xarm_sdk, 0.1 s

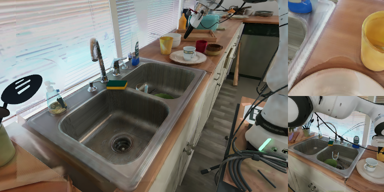R 559 -464 155, 42 20 -89, 37 -93 -4, 28. Camera 199 654 445, 45 -68 -58, -85 -53 -3
arm.set_servo_cartesian([559.1, -463.8, 154.9, -177.6, -27.5, 20.8])
arm.set_gripper_position(354)

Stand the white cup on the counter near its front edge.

arm.set_servo_cartesian([536.8, -466.4, 151.3, -175.2, -18.2, 18.5])
arm.set_gripper_position(362)
